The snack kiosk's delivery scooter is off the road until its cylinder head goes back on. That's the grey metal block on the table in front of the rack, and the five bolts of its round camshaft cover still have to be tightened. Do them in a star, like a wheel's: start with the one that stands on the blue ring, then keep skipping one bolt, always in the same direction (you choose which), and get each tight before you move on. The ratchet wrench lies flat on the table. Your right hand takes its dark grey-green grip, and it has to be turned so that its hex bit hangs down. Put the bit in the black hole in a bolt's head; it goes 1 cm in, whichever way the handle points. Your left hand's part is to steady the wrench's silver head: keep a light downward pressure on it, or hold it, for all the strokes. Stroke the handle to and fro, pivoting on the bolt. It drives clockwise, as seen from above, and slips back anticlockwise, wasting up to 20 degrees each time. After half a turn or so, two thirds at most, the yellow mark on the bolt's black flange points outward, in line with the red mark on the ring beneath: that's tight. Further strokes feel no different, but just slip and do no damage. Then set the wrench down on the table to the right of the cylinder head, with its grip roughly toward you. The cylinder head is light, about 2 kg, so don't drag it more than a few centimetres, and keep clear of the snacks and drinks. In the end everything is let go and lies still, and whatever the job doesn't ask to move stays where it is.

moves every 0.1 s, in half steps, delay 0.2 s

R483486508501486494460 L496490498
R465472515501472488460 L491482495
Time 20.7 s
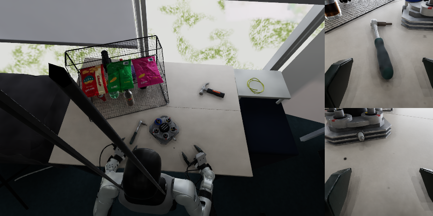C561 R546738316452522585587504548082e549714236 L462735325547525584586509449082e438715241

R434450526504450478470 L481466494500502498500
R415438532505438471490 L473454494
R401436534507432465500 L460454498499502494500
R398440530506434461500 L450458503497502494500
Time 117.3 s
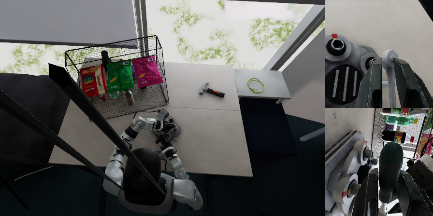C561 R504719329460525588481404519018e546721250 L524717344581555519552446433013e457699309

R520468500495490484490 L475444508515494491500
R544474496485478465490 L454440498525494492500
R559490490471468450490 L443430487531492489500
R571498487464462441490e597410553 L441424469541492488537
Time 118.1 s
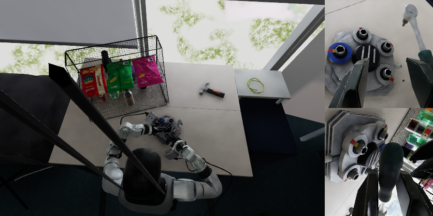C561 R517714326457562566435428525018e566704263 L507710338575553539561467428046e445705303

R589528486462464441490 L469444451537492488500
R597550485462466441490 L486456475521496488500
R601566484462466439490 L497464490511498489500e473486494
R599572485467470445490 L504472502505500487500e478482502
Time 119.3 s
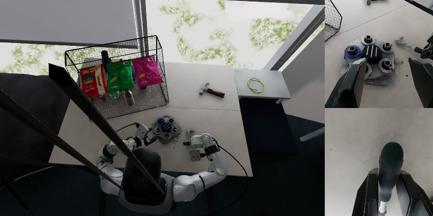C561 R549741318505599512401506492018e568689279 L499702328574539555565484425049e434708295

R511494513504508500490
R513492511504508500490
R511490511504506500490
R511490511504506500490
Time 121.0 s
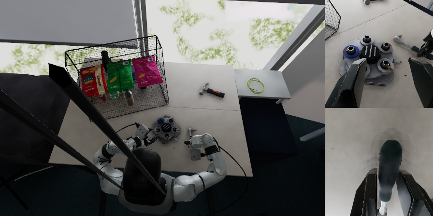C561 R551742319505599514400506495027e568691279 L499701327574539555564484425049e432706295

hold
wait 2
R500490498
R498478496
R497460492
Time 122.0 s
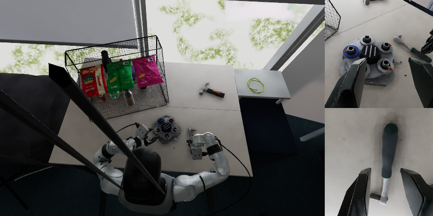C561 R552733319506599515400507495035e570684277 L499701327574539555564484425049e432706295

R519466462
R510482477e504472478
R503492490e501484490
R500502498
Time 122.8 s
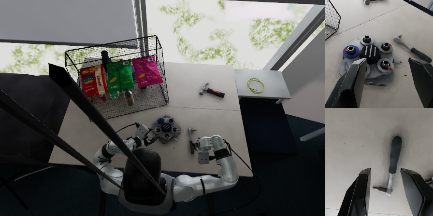C561 R556724312505599514400506495035e572675271 L499701327574539555564484425049e432706295

hold
hold
hold
hold
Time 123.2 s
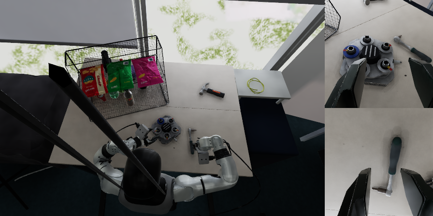C561 R556725311505599514400506494035e572675271 L499701327574539555564484425049e432706295

hold
hold
hold
hold
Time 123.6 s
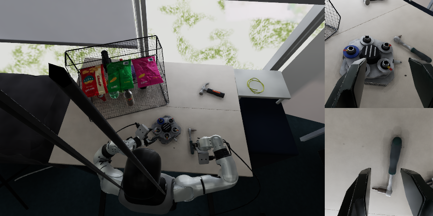C561 R556725311505599514400506494035e572675271 L499701327574539555564484425049e432706295

hold
hold
hold
hold
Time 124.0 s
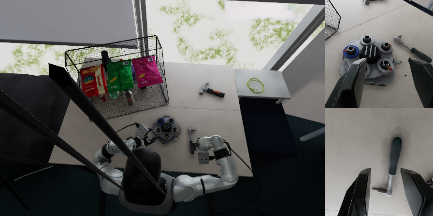C561 R556725311505599514400506494035e572675271 L499701327574539555564484425049e432706295

hold
hold
hold
hold
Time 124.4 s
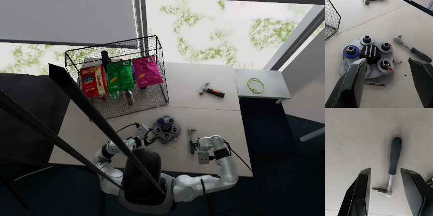C561 R556725311505599514400506494035e572675271 L499701327574539555564484425049e432706295

done
